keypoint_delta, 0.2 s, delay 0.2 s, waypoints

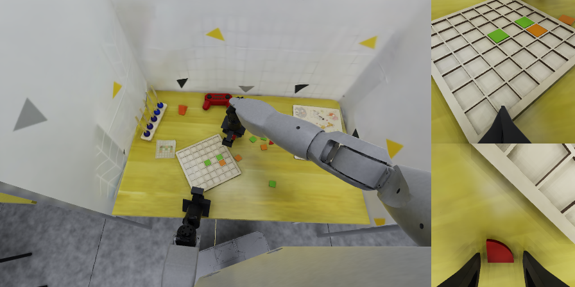R 75 871 468, 1 100 0, -93 1 36, 41. L -64 864 202, 18 51 84, 98 1 -21, 0. Base. Head -17 64. Camera 886, -1 90 44, 100 1 0

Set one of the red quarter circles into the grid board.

R501502501505500497496501500 L500501498499502498499502498
